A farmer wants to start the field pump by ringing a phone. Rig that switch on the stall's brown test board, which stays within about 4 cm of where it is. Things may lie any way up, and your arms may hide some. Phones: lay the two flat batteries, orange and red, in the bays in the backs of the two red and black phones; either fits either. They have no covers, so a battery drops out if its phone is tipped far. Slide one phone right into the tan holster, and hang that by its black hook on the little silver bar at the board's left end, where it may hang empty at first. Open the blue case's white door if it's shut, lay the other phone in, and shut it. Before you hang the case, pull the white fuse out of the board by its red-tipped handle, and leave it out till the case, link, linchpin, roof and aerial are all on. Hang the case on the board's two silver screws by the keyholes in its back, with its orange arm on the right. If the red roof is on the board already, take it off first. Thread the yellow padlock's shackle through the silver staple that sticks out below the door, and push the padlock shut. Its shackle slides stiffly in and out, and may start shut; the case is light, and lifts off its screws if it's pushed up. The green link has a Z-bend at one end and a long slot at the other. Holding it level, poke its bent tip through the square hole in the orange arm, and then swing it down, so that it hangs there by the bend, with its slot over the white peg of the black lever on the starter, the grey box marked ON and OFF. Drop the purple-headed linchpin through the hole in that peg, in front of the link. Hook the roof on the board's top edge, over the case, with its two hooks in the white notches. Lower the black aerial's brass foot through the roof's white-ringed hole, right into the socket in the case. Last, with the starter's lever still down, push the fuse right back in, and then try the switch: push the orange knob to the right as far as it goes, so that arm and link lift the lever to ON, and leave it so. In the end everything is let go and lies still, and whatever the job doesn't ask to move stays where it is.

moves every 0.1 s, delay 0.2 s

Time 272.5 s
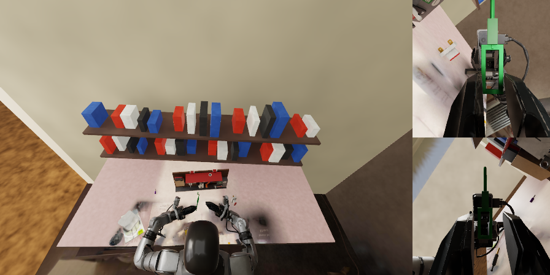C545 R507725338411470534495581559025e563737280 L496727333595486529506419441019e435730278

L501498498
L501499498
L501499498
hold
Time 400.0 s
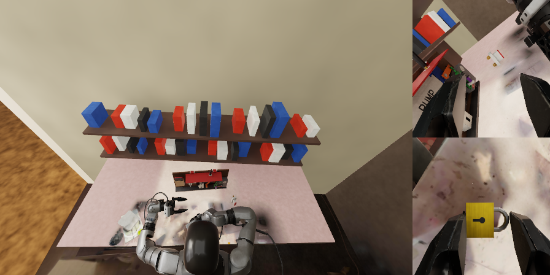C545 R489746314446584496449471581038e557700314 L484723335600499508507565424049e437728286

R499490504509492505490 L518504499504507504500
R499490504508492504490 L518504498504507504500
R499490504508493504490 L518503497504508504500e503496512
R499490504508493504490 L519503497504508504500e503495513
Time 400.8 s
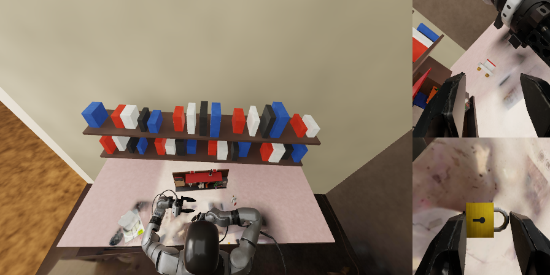C545 R491744316441581501441456567038e563697312 L496725333600505492491572432049e440727293

R503488505513487506490 L505499499
R505487507516484507490 L504498500e498495504
R504487505516483508490 L504498500e498494504
R505487506517483508490 L503498499
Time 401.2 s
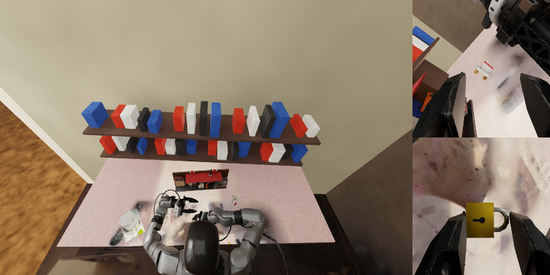C545 R493741318437578503436445554038e567695309 L498725333599507491489573433049e441727295

R505486506517483508490 L502498500
R505486506517483507490 L501498500
R506487506517483507490
R506487506517483507490
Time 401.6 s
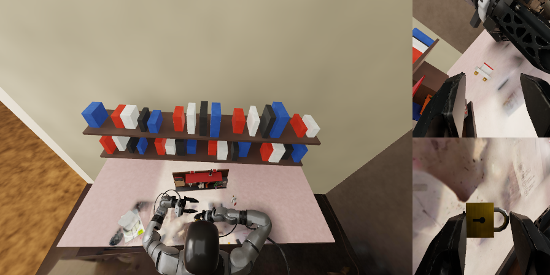C545 R495739320431572506433434534038e572694306 L498725333599506490489573433049e441727295

R506487506517483507490
R506487507517484507490
R507487507517484507490
R508486507517484507490
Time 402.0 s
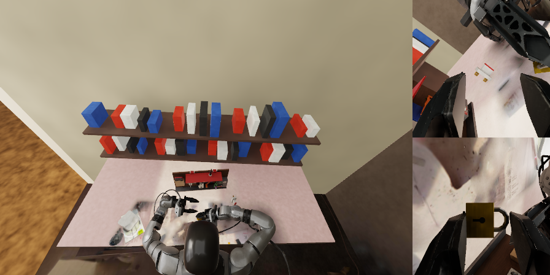C545 R498735322425565505435424504038e575693303 L498725333599506490489573433049e441726295

R508486506516484507490
R505489505511489505490e503502497 Le497495502
R505490504510490504490 Le497495502
R504488506511490505490
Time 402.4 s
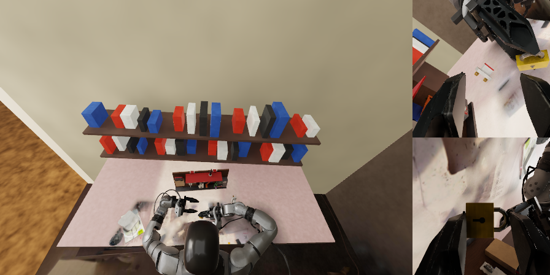C545 R501733324420560503440422482038e576692302 L498725333599506490489574433049e441726295

R504488505511490505490
R505489506511491504490
R504490505510492504490
R505490506510492504490
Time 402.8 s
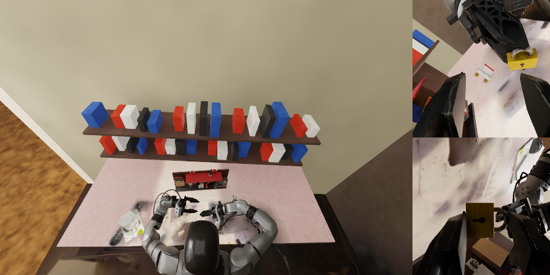C545 R502731325418557501447422467038e576693301 L498725332599506490489574433049e440725296

R504490505508493504490
R504491505507494503490
R504491505507494503490
R503491504507494503490
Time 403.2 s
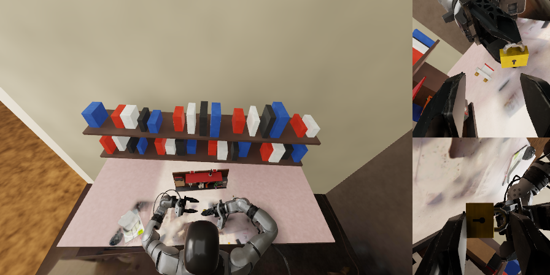C545 R504730326416554498453424455038e576693301 L498725333599506490489574433049e440725296

R503491504507495503490
R503491504507495503490
R503492504505496503490
R503492505505496503490
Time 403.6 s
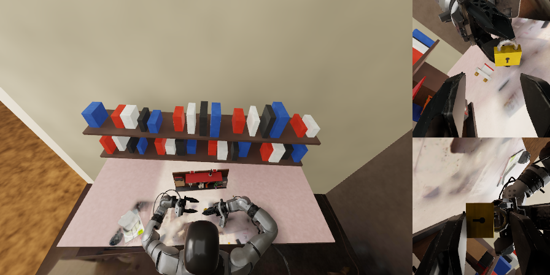C545 R505728327414551496459427445038e576693301 L498725333599506490489574433049e440725296

R503492504506496503490
R503491504507495503490
R503491504507495503490
R503490506507495503490
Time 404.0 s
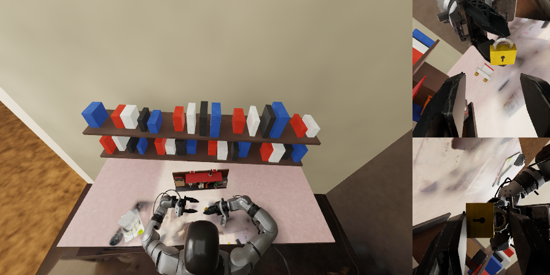C545 R506728327413550494463429440038e576693301 L498725333599506490489574433049e440725296

R503491506506496503490
R501492505504498502490
R499492504503499502490
R499493503
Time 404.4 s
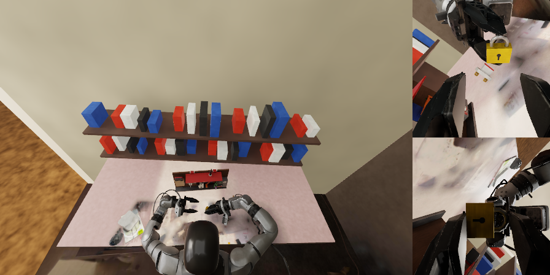C545 R508727328413548492468432434038e577693301 L498725333599506490489574433049e440725296

R499492503
R499492503
R499494502
R500497501
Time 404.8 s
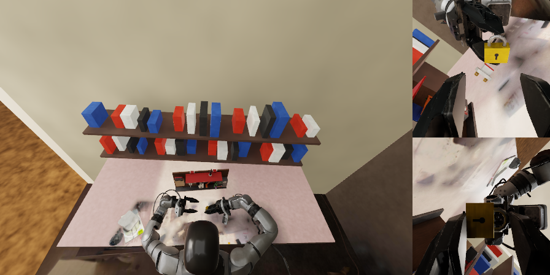C545 R507726328412548492469432433038e577693301 L498725333599506490489574433049e440725296

hold
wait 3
L505501500
L510502500500501501500
L513503499
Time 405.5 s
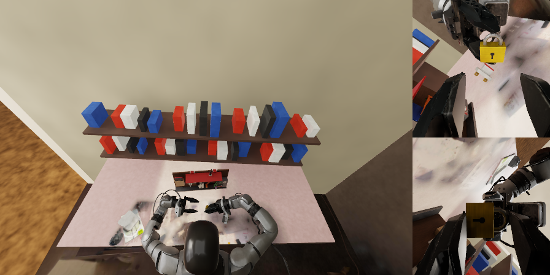C545 R507725329412547493469433432038e576693301 L498725333599505490489574433049e440725296

L514504498
L513503497
L512503498499501501500
L511503498
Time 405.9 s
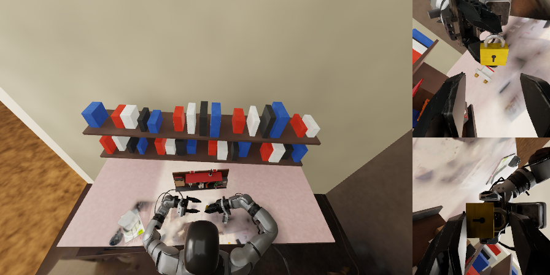C545 R507725329412547493469433433038e576692301 L502725333599506490488573433049e441726296

L510503498
L509502498
L507501498
L506501498
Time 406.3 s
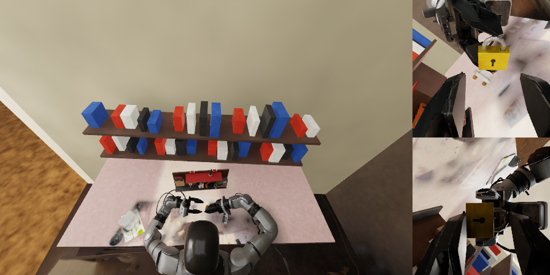C545 R507725329412547493469433433038e576692301 L505726332599507490488573433049e442726297

L507501498
L508501498
L508501498
L507501498
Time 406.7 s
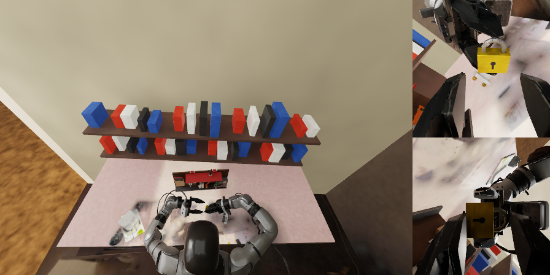C545 R507725329412547493469433433038e576692301 L507726332599507490488573432049e442726297

L507501498
L507500498
L508500498
L508500498
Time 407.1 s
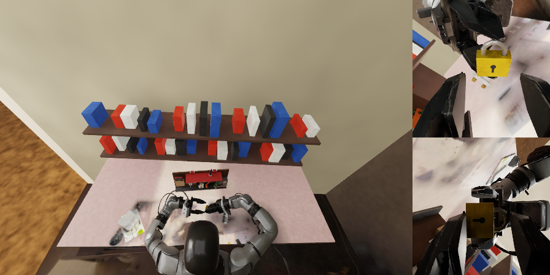C545 R507725329412547493469433433038e576692301 L508726332599507490488573432049e443727297

L508501498
L507501498
L506501498
L505500498
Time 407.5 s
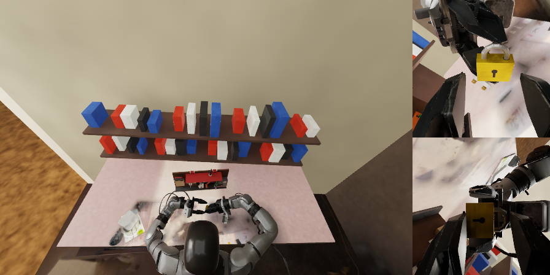C545 R507725329412547493469433433038e576692301 L510726332599507490488573432049e443727297

L504500498
L503500498
L503500499
L503500499
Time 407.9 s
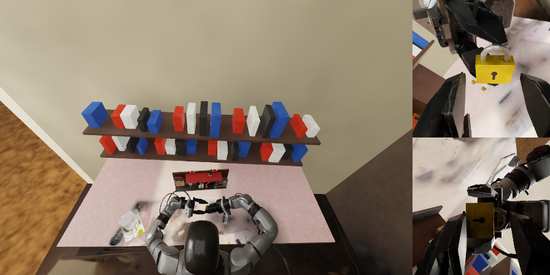C545 R507725329412547493469433433038e576692301 L511727332599507490488573432049e444727298

hold
hold
hold
L500500499500501500469
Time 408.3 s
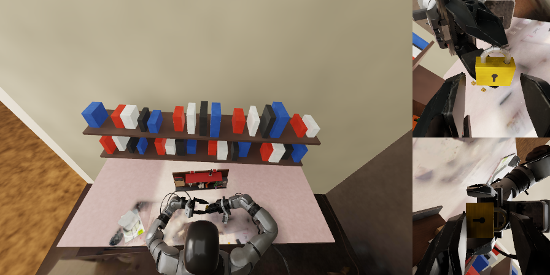C545 R507725329412547493469433433038e576692301 L511727332599507489487573433049e444727298

L500500499500501500469
L500500500500501500482
L499499500499500500489
L499499500499500500489
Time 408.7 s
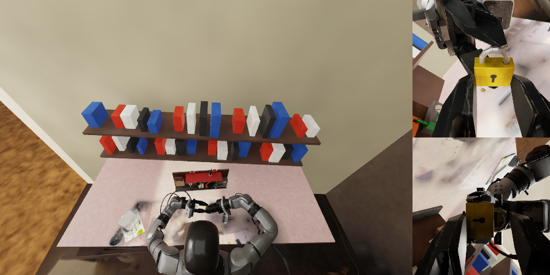C545 R507725329412547493469433433038e576692301 L511727331599507489487573433030e444727298

L499499500500500499489
hold
hold
hold
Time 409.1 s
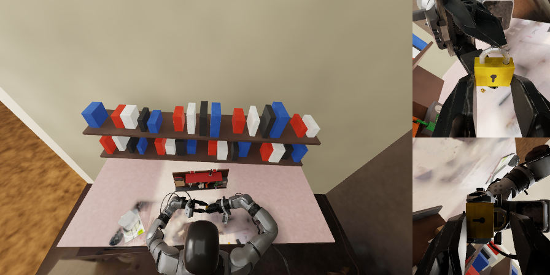C545 R507725329412547493470433433038e576692301 L511727331599507488487573433030e444727298

hold
R500500500500500499518
R500500500500500499518
R500500499500500500512
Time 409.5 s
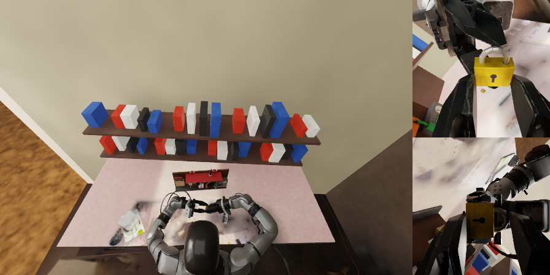C545 R507725329412547493470433433040e576692301 L511726331599507488487573433030e444727298

hold
hold
hold
hold
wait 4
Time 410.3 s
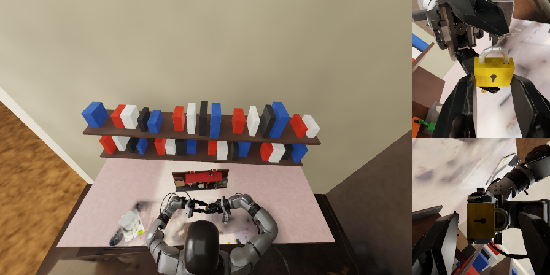C545 R507725329412547493469433432054e577692301 L511726331599506488487573433030e444727298

R508496501
R515492502
R518492502
R512495503
R510496502
R510496502
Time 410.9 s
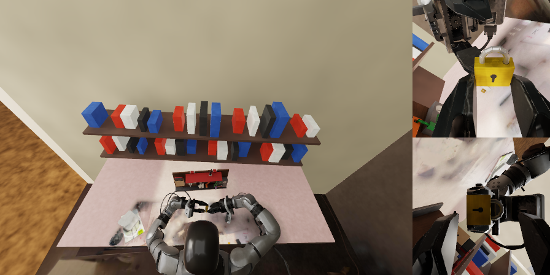C545 R512722329412546493470432433054e578691299 L511726331599507488487573433030e444727298

R510496502
R509497502
R508498502
R507498503
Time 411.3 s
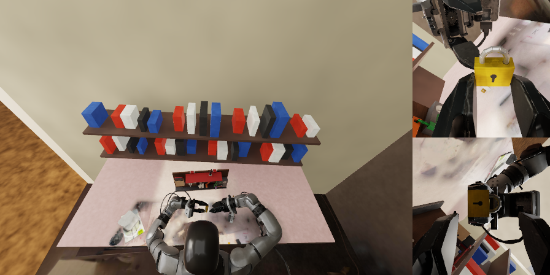C545 R514721329412546493470432433054e579689298 L511726331599507488487573433030e444727298

R506498502
R507498502
R507498502
R505499502
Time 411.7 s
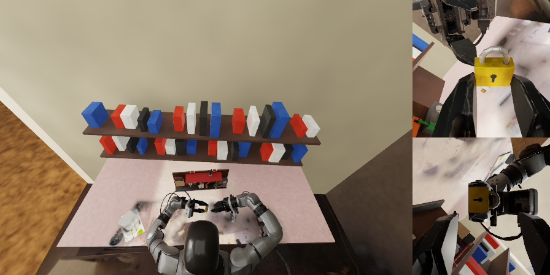C545 R517720329412546493470432433054e579689297 L511726331599507488487573433030e444727298

R503500502
R502501502
R501501502
R501501502
